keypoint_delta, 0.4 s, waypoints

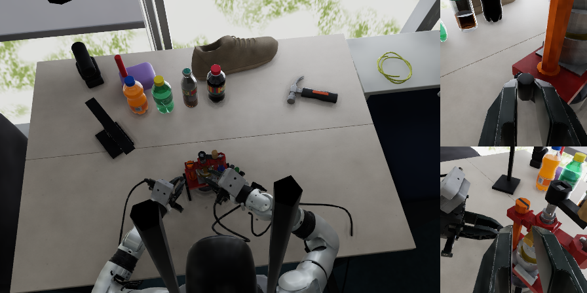R -36 860 338, -79 28 55, 53 -14 83, 17. L -124 968 366, 48 25 84, 87 2 -50, 13. Camera 1047, -1 90 44, 100 1 0

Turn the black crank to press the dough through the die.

R547430547494543433498553472 L500500500489500506511500494
